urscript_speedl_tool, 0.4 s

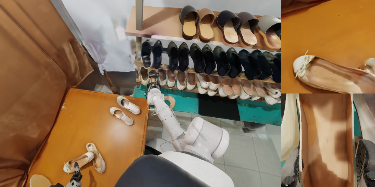R 107 831 474, 5 58 81, 100 0 -6, 61. L -398 743 -122, -72 24 65, 66 -2 75, 120. Camera 953, 0 91 42, 100 0 0

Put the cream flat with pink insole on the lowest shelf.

speedl(in_tool([-0.002, 0.000, 0.040, 0.02, -0.10, 0.00]), a=5) # right
rq_move(212) # right
speedl(in_tool([0.000, 0.000, 0.000, 0.00, 0.00, 0.00]), a=5) # left
rq_move(0) # left
